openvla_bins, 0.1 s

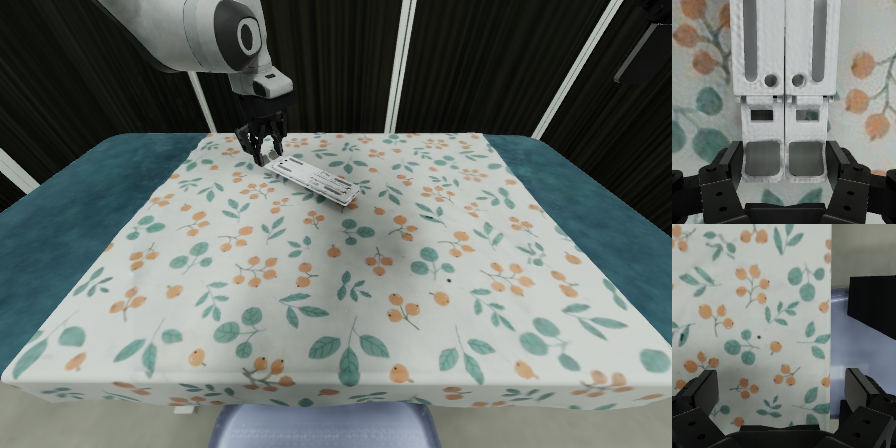R 238 -89 161, -1 72 70, -4 70 -72, 85. L -171 -176 619, 0 70 71, -59 58 -56, 54. Camera 361, 0 -71 -71

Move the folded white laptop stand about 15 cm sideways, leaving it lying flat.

128 128 128 128 128 128 255 122 128 128 128 128 128 42
